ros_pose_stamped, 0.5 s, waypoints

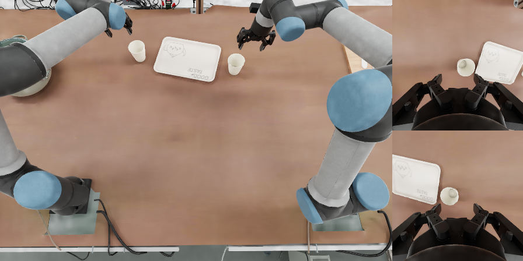R 600 -210 172, 0 14 -99, 1 -99 -14, 85. L 683 359 170, 0 -15 -99, 2 -99 15, 85. Camera -86 10 998, 35 1 -94, 0 -100 -1
right_pose: {position: {x: 0.5999, y: -0.2098, z: 0.1722}, orientation: {x: -0.997, y: -0.007, z: 0.001, w: 0.071}}
right_gripper: {position: 0.0847}
left_pose: {position: {x: 0.6835, y: 0.3587, z: 0.1698}, orientation: {x: 0.997, y: 0.008, z: -0.002, w: 0.073}}
left_gripper: {position: 0.0848}

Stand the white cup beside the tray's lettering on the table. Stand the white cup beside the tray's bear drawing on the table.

right_pose: {position: {x: 0.6002, y: -0.2104, z: 0.1722}, orientation: {x: -0.997, y: -0.001, z: 0.003, w: 0.072}}
right_gripper: {position: 0.0848}
left_pose: {position: {x: 0.6845, y: 0.3578, z: 0.1708}, orientation: {x: 0.997, y: 0.002, z: 0.000, w: 0.072}}
left_gripper: {position: 0.0846}
